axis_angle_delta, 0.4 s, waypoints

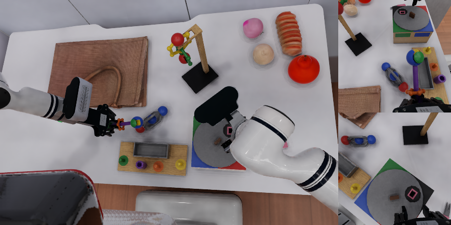R 250 -217 122, 14 11 -98, 62 -79 0, 37. L 287 120 127, -1 -43 -90, -100 1 1, 9. Camera 134 -204 831, 25 23 -94, 5 -97 -22

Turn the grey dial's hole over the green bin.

right position: -0.4 4.7 0.9; rotation: -0.56 0.67 0.49 11.9; gripper: 3.8
left position: 0.0 0.0 0.0; gripper: 0.0
